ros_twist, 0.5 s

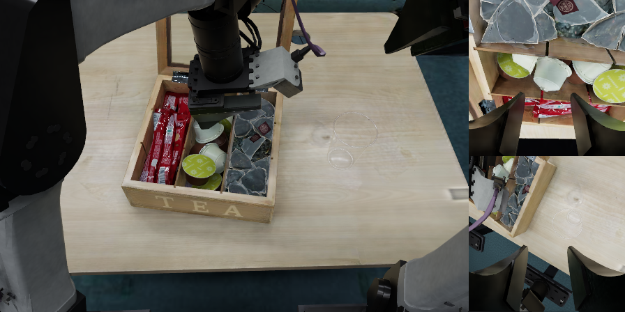R 303 -232 253, 36 50 -78, 32 -86 -40, 47. L 326 19 99, 2 -12 -99, -100 5 -3, 54. Camera -44 -5 557, 52 -3 -85, -3 -100 1

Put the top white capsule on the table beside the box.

right_twist: {linear: {x: 0.000, y: 0.000, z: 0.000}, angular: {x: 0.00, y: 0.00, z: 0.00}}
right_gripper: {position: 0.048}
left_twist: {linear: {x: -0.001, y: -0.002, z: -0.001}, angular: {x: -0.01, y: 0.00, z: 0.01}}
left_gripper: {position: 0.054}
